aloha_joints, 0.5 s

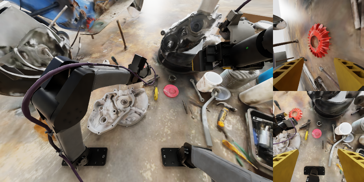R joints -12 77 98 -83 -7 -12, 278 -268 314, 48 2 -88, 3 -100 0, 93. L joints -33 119 77 -4 -22 53, 474 -6 67, 74 -3 -67, -66 -24 -71, 71. Camera 53 -19 531, 51 1 -86, 0 -100 -1
[-0.581, 2.081, 1.335, -0.067, -0.387, 0.920, 0.76, -0.209, 1.342, 1.706, -1.443, -0.117, -0.206, 1.00]

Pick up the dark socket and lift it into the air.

[-0.460, 2.082, 1.577, -0.613, -0.356, -0.016, 0.77, -0.209, 1.342, 1.706, -1.443, -0.117, -0.206, 1.00]
